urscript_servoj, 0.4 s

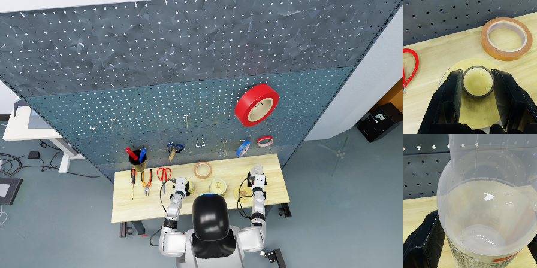R joints -21 -14 -14 31 12 -5 8, 358 -268 104, 95 -13 -28, -13 -99 2, 63. L joints -18 18 -7 -12 -15 45 -3, 328 118 103, 79 -22 -58, -26 -97 0, 28. Camera -92 25 1321, 51 -1 -86, -5 -100 -2
servoj([-0.3699, -0.2475, -0.2512, 0.5465, 0.2129, -0.0909, 0.1388]) # right
rq_move(57) # right
servoj([-0.3215, 0.3225, -0.1251, -0.2156, -0.2561, 0.7787, -0.0442]) # left
rq_move(168) # left

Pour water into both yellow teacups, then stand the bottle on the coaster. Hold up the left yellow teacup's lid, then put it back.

servoj([-0.3123, -0.2665, -0.2497, 0.2480, 0.2589, 0.1489, 0.0984]) # right
rq_move(186) # right
servoj([-0.3544, 0.3340, -0.0775, -0.3951, -0.3074, 0.9918, -0.0131]) # left
rq_move(255) # left
